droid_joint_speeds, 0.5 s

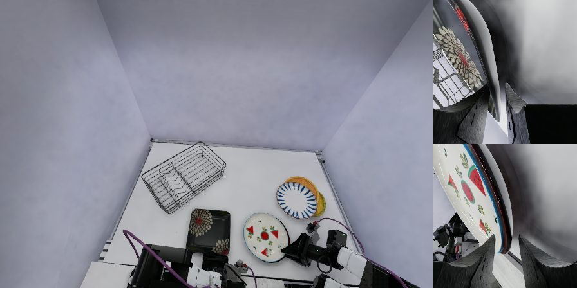R joints -26 73 13 -26 -54 5, 144 -222 31, 38 71 -59, -29 -51 -81, 29. L joints -93 102 39 -32 -49 -4, 120 117 18, 76 4 -65, -65 3 -76, 18. Camera -55 75 896, 68 4 -73, 7 -100 1

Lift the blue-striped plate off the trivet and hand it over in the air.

[-0.70, 0.14, 0.38, -0.96, 0.10, -0.92, 0.69, -0.33, -0.16, 0.24, -0.66, 0.02, -0.35, 0.79]
